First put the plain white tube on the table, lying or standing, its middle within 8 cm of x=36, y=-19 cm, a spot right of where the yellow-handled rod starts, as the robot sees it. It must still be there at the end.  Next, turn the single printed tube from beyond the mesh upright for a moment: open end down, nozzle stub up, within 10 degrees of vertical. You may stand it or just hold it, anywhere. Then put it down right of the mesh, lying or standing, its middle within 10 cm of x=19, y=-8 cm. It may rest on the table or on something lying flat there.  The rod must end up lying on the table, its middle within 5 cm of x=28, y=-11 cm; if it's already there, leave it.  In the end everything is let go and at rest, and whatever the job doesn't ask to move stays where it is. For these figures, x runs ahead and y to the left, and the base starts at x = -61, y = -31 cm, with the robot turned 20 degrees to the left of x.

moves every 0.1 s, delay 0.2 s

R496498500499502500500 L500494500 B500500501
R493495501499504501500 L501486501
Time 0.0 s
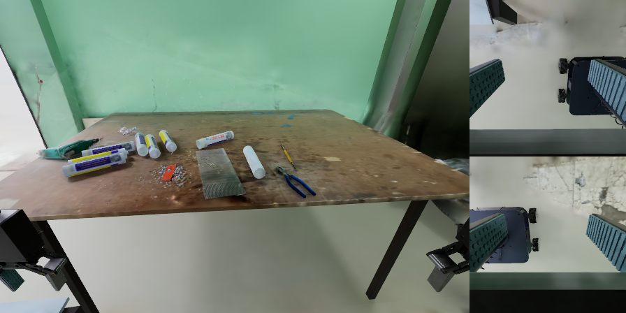C528 R608605309498600501600502498085 L393618317502600501600498500086 E500526

R484490501498507500500 L501471502
R477485501496511500500 L501458502
R469480502495513501500 L501447501
R463476503494516501500 L501441501
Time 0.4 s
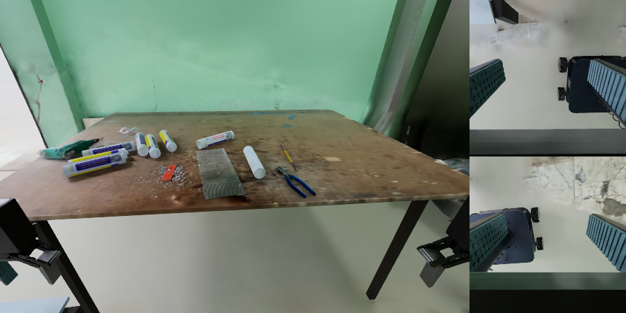C528 R602602309498600497599501486085 L393607317502600500600498500086 E500526

R467479503494513500500 L502446502
R472483502495510500500 L502452502
R482488501497507500500 L501467501
R490493501498504500500 L501480501
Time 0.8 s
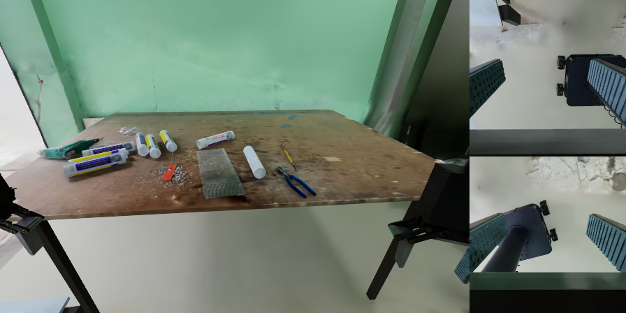C528 R588593310497599490594499465085 L393584317502600500600498500086 E500526

R495497501 L501490501
L501497501
hold
hold
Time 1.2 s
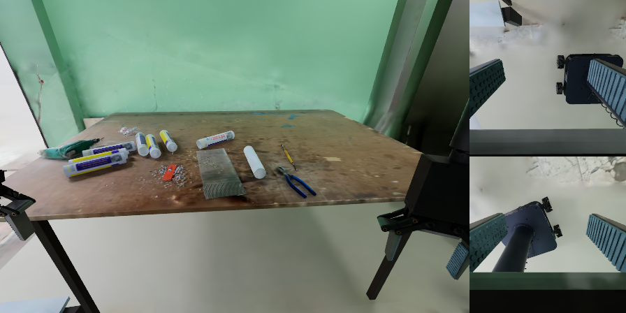C528 R585591310497599489593498462085 L393580317502600501600498500086 E500526

B505499504
B510498508
B514497511
B517496513
B518495514
B519495513
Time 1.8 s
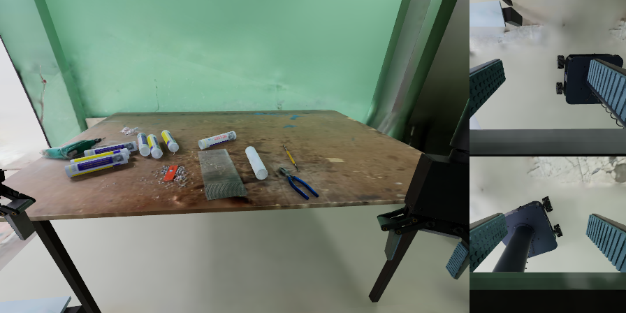C527 R585591311497599489593499462085 L393579318502600501600498501086 E500526

B519495513
B519495514
B518495514
B518495514
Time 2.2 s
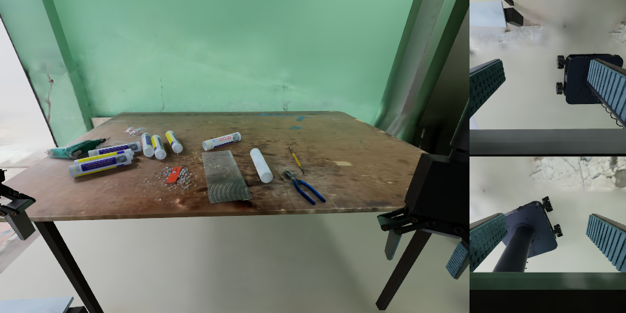C527 R584590311497599489592499462085 L391578318502600501600498500086 E500526

B518495514
B518495514
B519495514
B519495514
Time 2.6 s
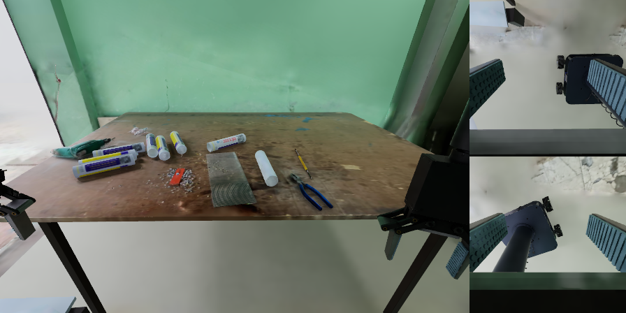C528 R586591312497599489593499463085 L394579317502600501600498501086 E500526

B519495514
B518495514
B518495514
B518495513
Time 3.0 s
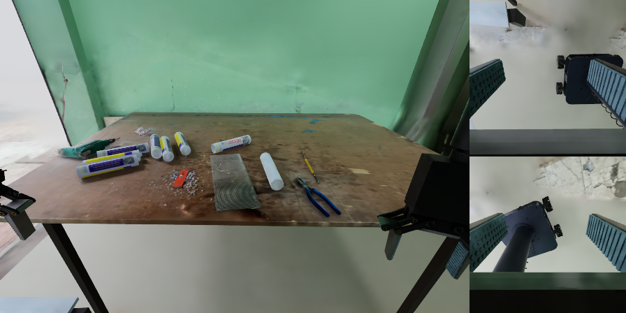C527 R583590311497599489592499462085 L391578318502600501600498500086 E500526

B518495513
B519495514
B519495514
B519495514
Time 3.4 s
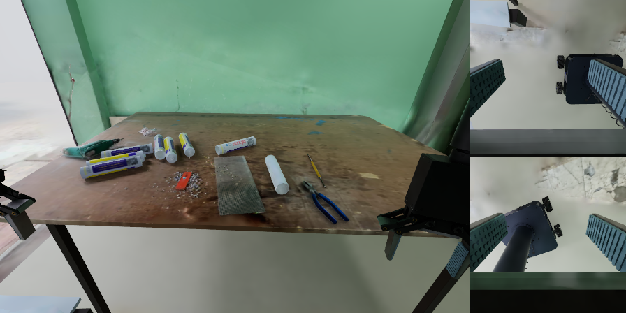C527 R587590315497599489592499462085 L394578321502600501600498500086 E500526

B518495514
B518495514
B518495514
B518495514
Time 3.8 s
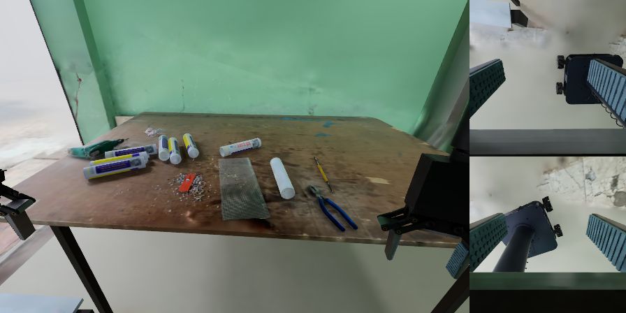C527 R584591313497599489593499463085 L392579318502600501600498501086 E500526

B518495514
B518495513
B518495513
B518495513
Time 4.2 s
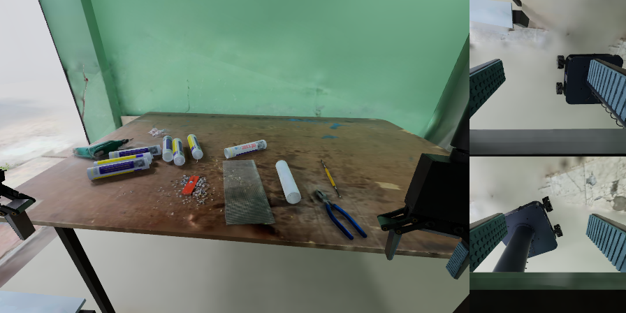C528 R582586311497599489593499462085 L390574316502600501600498501086 E500526

B518495514
B518495514
B519495514
B519494514
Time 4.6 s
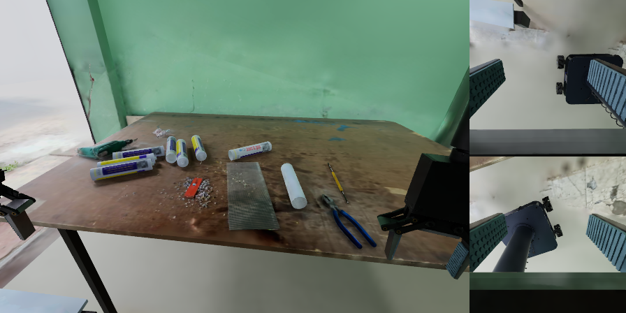C527 R584591311497599489593499463085 L391579316502600501600498501086 E500526

B519494514
B518494514
B518495514
B518495514
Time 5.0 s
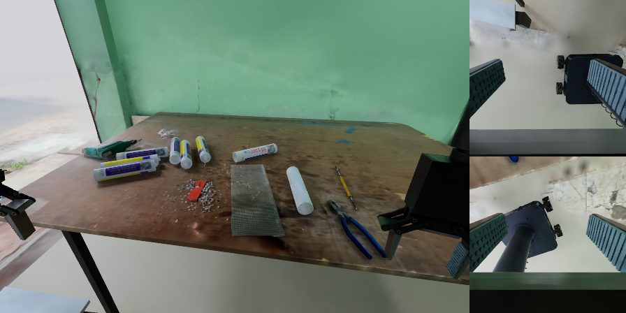C527 R588589314497599489592499461085 L395577321502600501600498500086 E500526

B518495514
B518495514
B518495514
B518495514
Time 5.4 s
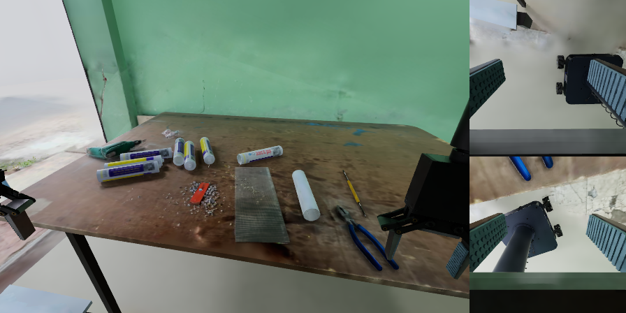C527 R584587311497599489592499462085 L392576318502600501600498500086 E500526

B518495514
B518495513
B518496513
B519496514
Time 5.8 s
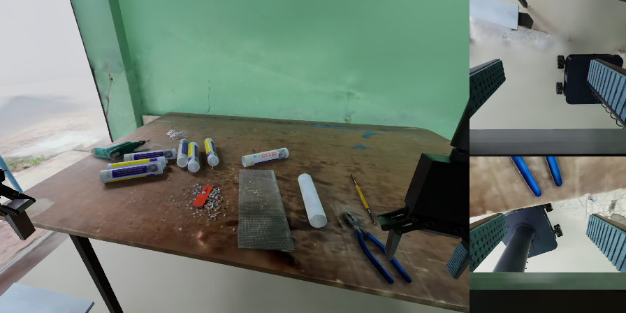C527 R583591307497599489592499462085 L391580314502600501600498500086 E500526

B519496514
B519496514
B519496514
B519496514
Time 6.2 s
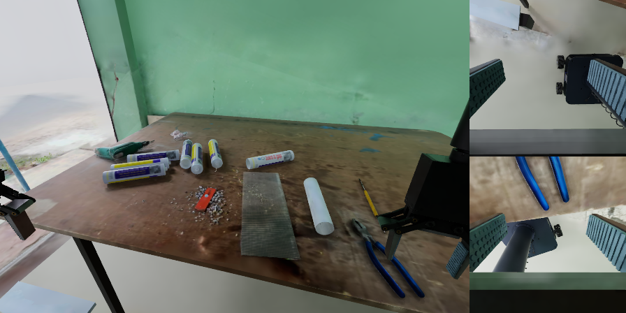C528 R582594314497599489593499462085 L390582320502600501600498501086 E500526

B519497514
B519497513
B518497513
B518497514
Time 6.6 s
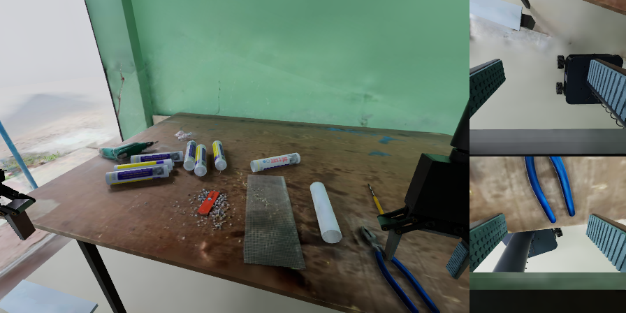C527 R582589311497599489592499462085 L390577318502600501600498500086 E500526

B518497514
B519497514
B519496514
B519496514
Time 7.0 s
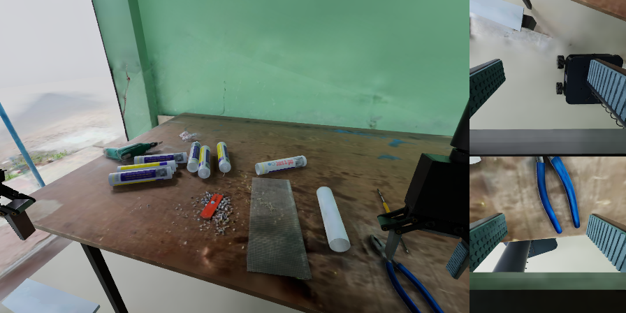C527 R581590308497599489592499461085 L389579316502600501600498500086 E500526

B519496513
B519496513
B519497513
B519497514
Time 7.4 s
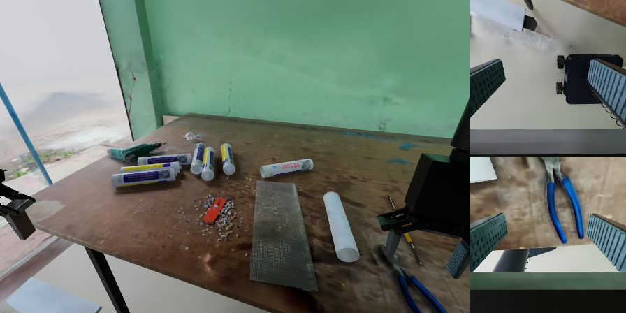C528 R579588312497599489593499462085 L387576317502600501600498501086 E500526

B519497514
B518497514
B518496514
B518496514
